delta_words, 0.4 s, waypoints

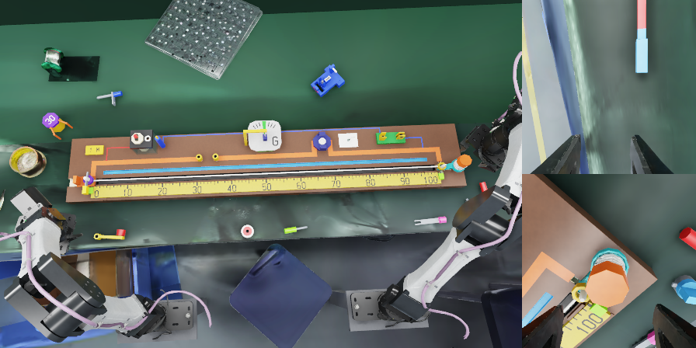R 570 964 321, 1 100 1, 70 0 -72, 56. L -550 1033 109, -37 93 -7, 9 11 99, 29. Camera 1084, 0 96 27, 100 0 0

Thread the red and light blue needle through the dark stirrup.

R right 0 open 1 L left 25 up 1 away 18 tipaway 5 ccw 1 tipleft 6 close 1
